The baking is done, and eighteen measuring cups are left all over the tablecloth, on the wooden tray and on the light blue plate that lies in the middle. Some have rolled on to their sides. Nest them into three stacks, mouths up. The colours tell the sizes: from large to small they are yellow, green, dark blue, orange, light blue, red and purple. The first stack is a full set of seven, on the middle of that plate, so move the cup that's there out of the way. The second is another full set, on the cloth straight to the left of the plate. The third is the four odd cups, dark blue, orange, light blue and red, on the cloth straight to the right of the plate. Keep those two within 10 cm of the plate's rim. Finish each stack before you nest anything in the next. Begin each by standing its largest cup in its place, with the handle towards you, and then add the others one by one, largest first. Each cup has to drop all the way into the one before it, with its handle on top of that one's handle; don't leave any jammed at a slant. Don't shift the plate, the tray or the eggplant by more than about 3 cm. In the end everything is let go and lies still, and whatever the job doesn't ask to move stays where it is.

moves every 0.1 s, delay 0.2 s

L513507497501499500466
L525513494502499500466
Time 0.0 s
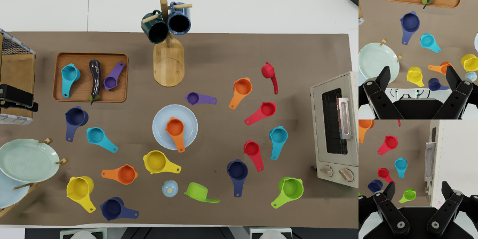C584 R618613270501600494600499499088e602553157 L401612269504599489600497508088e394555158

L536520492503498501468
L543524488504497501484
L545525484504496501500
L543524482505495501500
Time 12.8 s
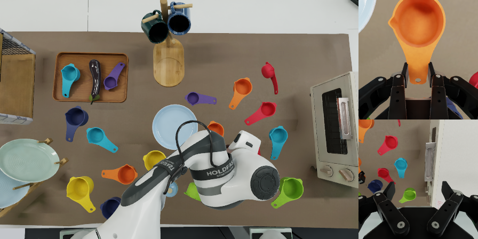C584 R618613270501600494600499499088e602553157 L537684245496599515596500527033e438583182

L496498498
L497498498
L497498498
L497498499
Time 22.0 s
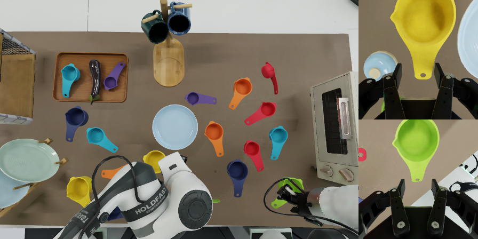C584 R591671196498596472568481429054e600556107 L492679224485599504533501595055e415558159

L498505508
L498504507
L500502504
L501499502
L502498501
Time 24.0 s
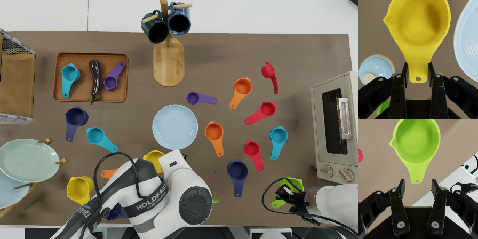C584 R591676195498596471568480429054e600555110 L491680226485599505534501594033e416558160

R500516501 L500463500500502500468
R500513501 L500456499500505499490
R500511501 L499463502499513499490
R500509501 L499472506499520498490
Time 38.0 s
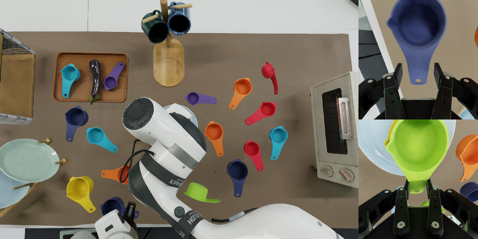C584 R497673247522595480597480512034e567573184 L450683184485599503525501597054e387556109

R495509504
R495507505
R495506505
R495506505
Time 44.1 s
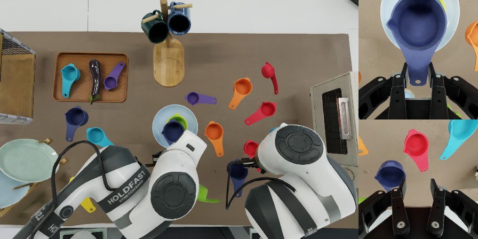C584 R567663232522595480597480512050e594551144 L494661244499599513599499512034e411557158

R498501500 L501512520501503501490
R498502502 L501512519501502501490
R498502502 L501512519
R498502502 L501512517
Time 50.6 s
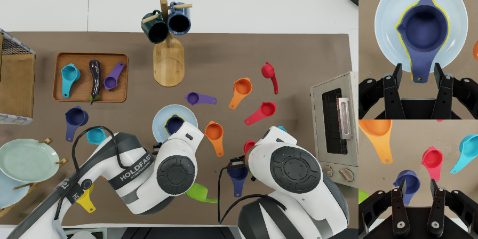C584 R553662237514599498597486518050e594551140 L492670251497599516599500517055e413560165

R458526512509496512500 L445493485504485501500
R464526511507497511500 L445495486505486501500
R469525509505497510500 L446496487506486501500
R477523507503498508500 L447497488506486501500
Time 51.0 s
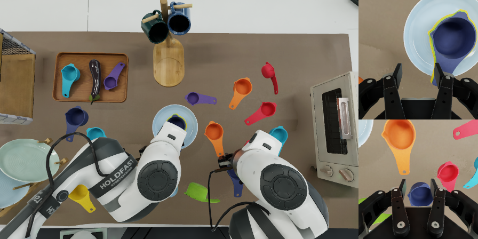C584 R544666240506599509597492523050e593551141 L480670250493598518595501530055e410557159

R481521506503499507500 L448498488506486501500
R486518504502500506500 L449498488506486501500
R490516502501500505500 L449499488506486501500
R492513501500500505500 L449499488505486501500
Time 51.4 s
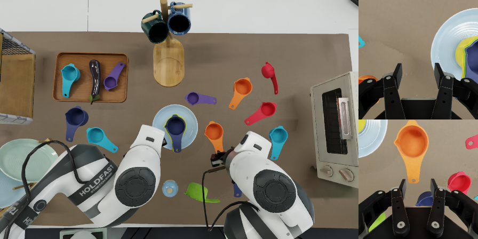C584 R539671242501599514597496525050e592551143 L466671249488597520590502544055e406555154

R493510501500501504500 L448499488505486501500
R493508501500501504500 L449499489505486502500
R494508501500501504500 L449499489506486502500
R494508501499501504500 L463497489505490501500
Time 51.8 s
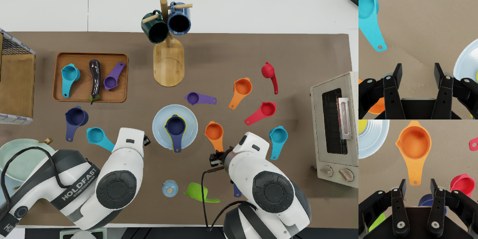C584 R538672243500599515597497526050e592551144 L451673248482596521581502559055e402553149

R494508500499501503500 L467498489504491501500
R495507500 L469498490504492501500
R496505501 L470499491504492501500
R498503501 L476498492504494501500
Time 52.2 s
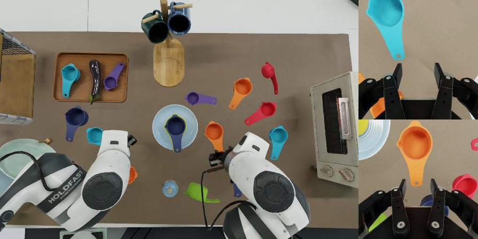C584 R537673243498599515597498525050e592551145 L442675247478595521574502567055e401553147

L479498492503495501500
L482499492503496501500
R500498501 L483499493503496501500
R500498501 L484499493503496500500
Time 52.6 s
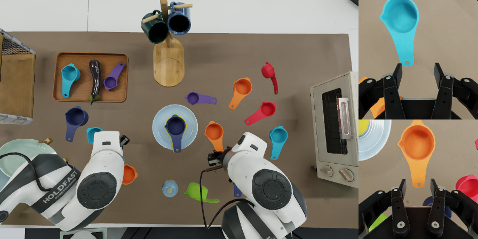C584 R536675243497599515597500524050e591551146 L436676247476595521569502572055e400552146

R500498501 L485499493503497500500
R501498501 L485499493503497500500
R501498502 L485499493503497501500
R501498502 L487499494503497501500
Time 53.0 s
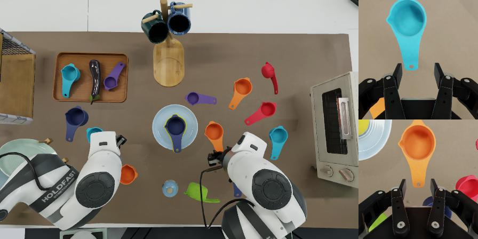C584 R536675242497599514597499525050e591551146 L433678247474594521566501575055e400552146

R501498501 L490497494
L493496494
L494495495
L494495495
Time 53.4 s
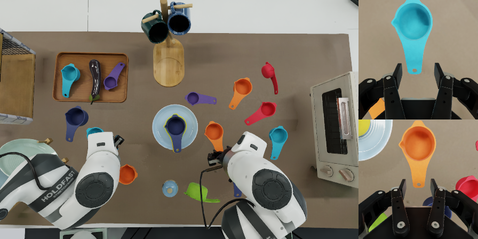C584 R536674243497599515597500525050e591551146 L431679246472594521564501577055e400552146

L494495495
L495495495
L497495495
L499496496
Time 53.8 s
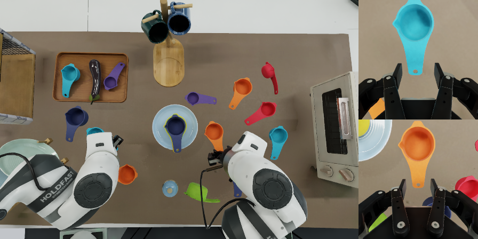C584 R536674243497599515597500525050e591551146 L430679246473594522564501577055e400552145

L500497498
hold
hold
L501502501
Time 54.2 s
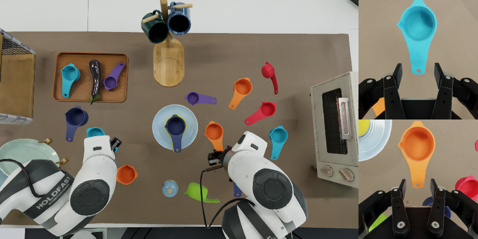C584 R536674243497599515597500525050e591551146 L429677245472593523564500577055e399552142

L501502501
L501502501
L501502501
L501502501
L501502501
L501502501
L501502501
L501502501
L501502501
L501501501
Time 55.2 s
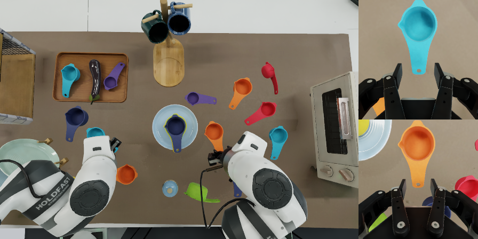C584 R536674243497599514597499525050e591551146 L429677245472593523564500577055e399552142

L501500502
L501499502
L501499502
L501499502
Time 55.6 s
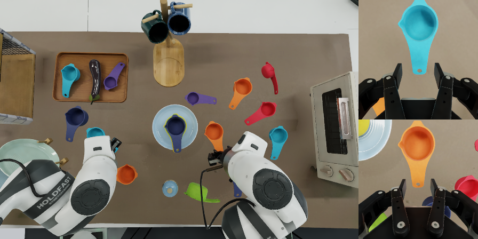C584 R537674243497599515597499525050e591551146 L429678245472593523564500577055e399552142

R500509501 L501499502
R499516502 L501499502
R499521503
R499521504
R498522506
R497522507
R497521507
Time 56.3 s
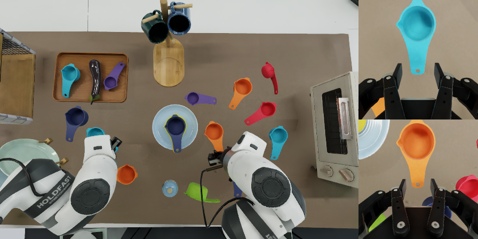C584 R537676242497599513597499525050e591551147 L429678245473593523564500577055e399552143

R497521506
R498520506
R498520507
R499519507
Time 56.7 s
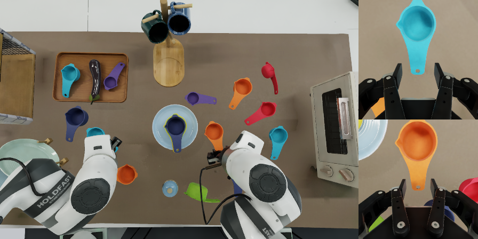C584 R536680243496599513597500525050e590552150 L429678245473593523564500577055e399552143

R499516506
R499513505
R499511505
R499509505
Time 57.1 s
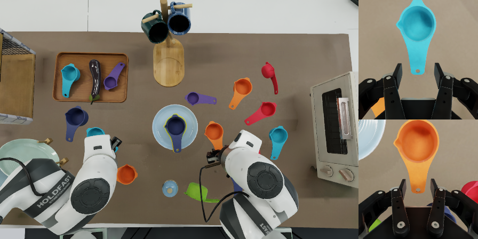C584 R536682243496599512597500525050e589552152 L429678245473593523564500577055e399552143

R499509505
R499509504
R499507502
R499504501
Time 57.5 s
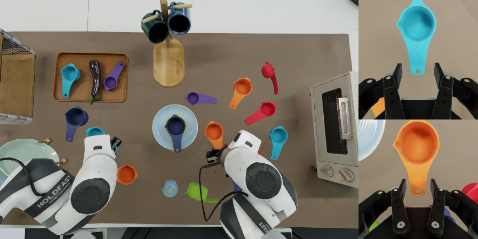C584 R536683244497599514597500526050e589553153 L429678245473593523564500577055e399552143

hold
hold
R500497501
R501497501
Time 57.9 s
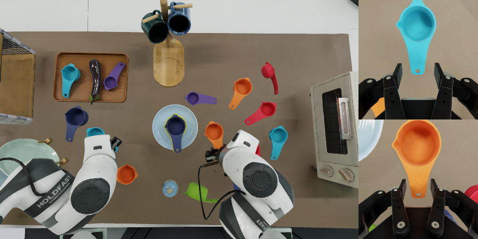C584 R536685244497599514597499525050e589553155 L429678245473593523564500577055e399552143

R501497501
R500497501
R500497501
R500498501
R501498500
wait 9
R501500498500500500460
R501500498500500500460
R501499498500500500460
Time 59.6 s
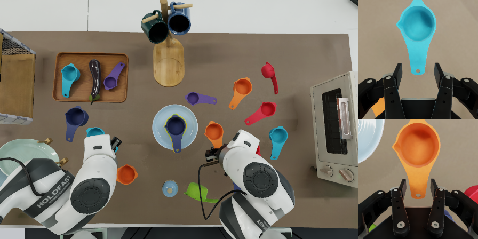C584 R536685245497599515597500525049e589553155 L429678245472593523564500577055e399552143

R501499498500500500466
R501486498500500500466
R500473499500500500466
R494461500500501500490
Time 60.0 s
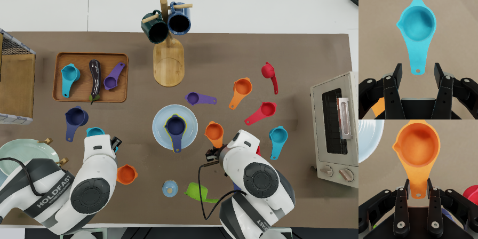C584 R536684245497599515597499525034e589553154 L429678245472593523564500577055e399552143

R487453501500502501490
R473455502499503502490
R461460502498504503490
R450470502498505503490
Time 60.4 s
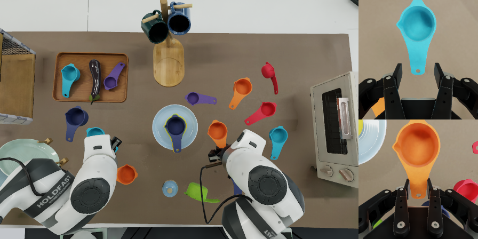C584 R537675245499599516597497524034e590552148 L429678245472593523564500577055e399552143

R444478504497505503490
R441486505497505503490
R440491508497505503490
R439497511496505502490
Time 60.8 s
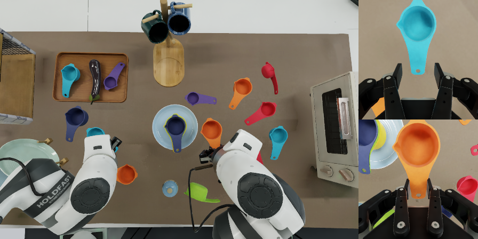C584 R526662245499598517598497519034e590551146 L429678245472593523564500577055e399552143

R439500513497504502490
R452504512497503501490
R455507512497503501490
R459508510497503501490
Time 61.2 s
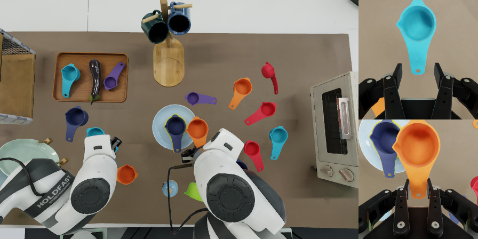C584 R514659246499599517599499514034e587552150 L429678245472593523564500577055e399552143

R459507509498502501490
R465507507
R470511506498501501490
R475515506
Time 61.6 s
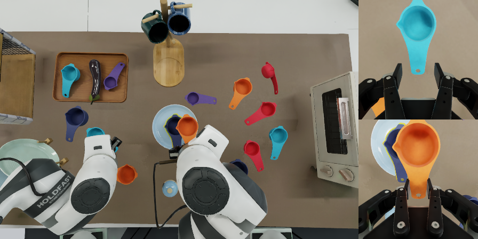C584 R505659248499599516599499512034e584554156 L429678245472593523564500577055e399552143

R477516506498502500490
R478517505
R478516505
R478515504
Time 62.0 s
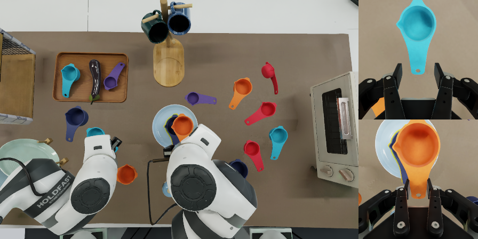C584 R502662248500599516600499510034e582555160 L429678245472593523564500577055e399552143

R478515504
R479514504498501502490
R481512504
R483510504
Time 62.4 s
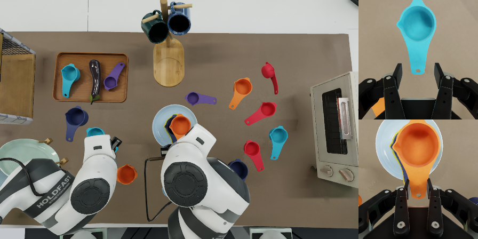C584 R500664248500599516600498509034e581556162 L429677245472593523564500577055e399552143

R483508504
R484507504
R485507504
R489506503
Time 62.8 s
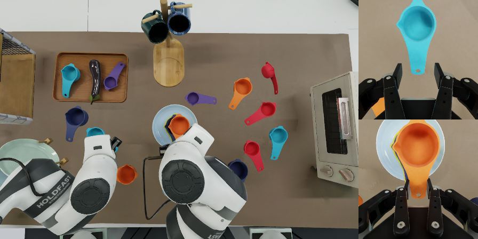C584 R499665249500599515600499509034e580557163 L429677245472593523564500577055e399552143

R493504503
R497501501
hold
R502497499
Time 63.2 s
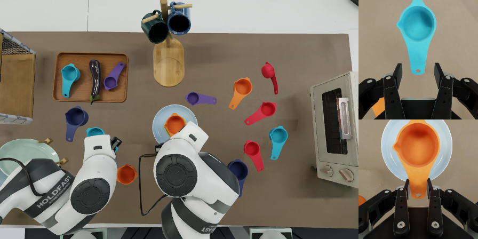C584 R495667250499599514600500509034e578558166 L429677245472593523564500577055e399552143

R503497498
R503497498
R503498498
R503498498
R503498498
R503498498
R503499498
R503500498
R503501498
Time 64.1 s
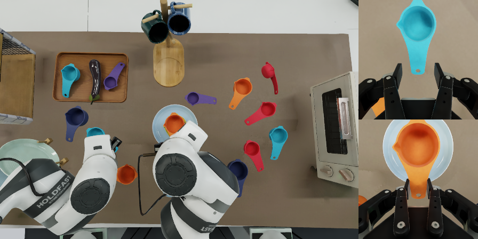C584 R495666250498599514600500509034e578559166 L429677245472593523564500577055e399552143

R503501498
R502501499
hold
hold
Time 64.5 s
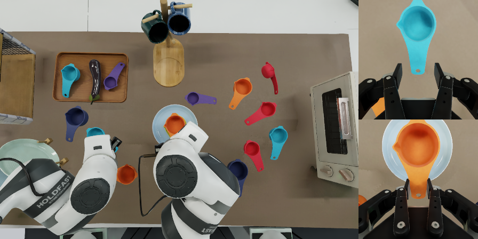C584 R495666249499599514600500509034e578558166 L429677245472593523564500577055e399552143

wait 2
R500501501 L499503500
R500503501 L498506501
R500505501 L498509502
R500506501 L497512502
R500507501 L497514503
R500507502 L497516505
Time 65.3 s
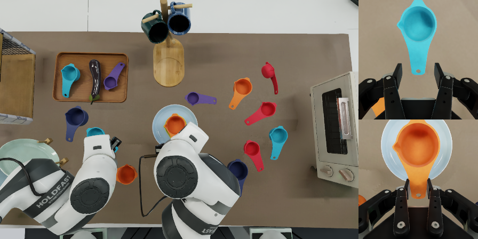C584 R496667249499599514600500509034e578558165 L429678245472593522564500577055e399552143

R500507502 L498517507
R500506503 L499516508
R499507503 L498516508
R499508504 L497516509
